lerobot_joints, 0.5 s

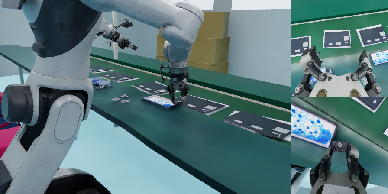R joints -24 -38 2 -98 -18 22 59, 394 -217 45, 15 8 -99, 48 -88 0, 44. L joints 89 -85 -94 -127 79 -8 -63, 460 246 239, 82 -12 -56, -15 -99 -1, 121. Camera -422 -1025 428, 58 75 -30, 79 -61 0
{"right_j1.pos": -24.0, "right_j2.pos": -38.4, "right_j3.pos": 1.8, "right_j4.pos": -97.8, "right_j5.pos": -17.8, "right_j6.pos": 22.3, "right_j7.pos": 59.5, "right_grip.pos": 36, "left_j1.pos": 88.9, "left_j2.pos": -85.1, "left_j3.pos": -93.8, "left_j4.pos": -126.9, "left_j5.pos": 78.5, "left_j6.pos": -7.6, "left_j7.pos": -63.1, "left_grip.pos": 100}

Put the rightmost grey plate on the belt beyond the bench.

{"right_j1.pos": -21.9, "right_j2.pos": -48.3, "right_j3.pos": 5.4, "right_j4.pos": -81.2, "right_j5.pos": -14.0, "right_j6.pos": 24.6, "right_j7.pos": 61.0, "right_grip.pos": 32, "left_j1.pos": 88.9, "left_j2.pos": -85.1, "left_j3.pos": -93.8, "left_j4.pos": -126.9, "left_j5.pos": 78.5, "left_j6.pos": -7.6, "left_j7.pos": -63.1, "left_grip.pos": 100}
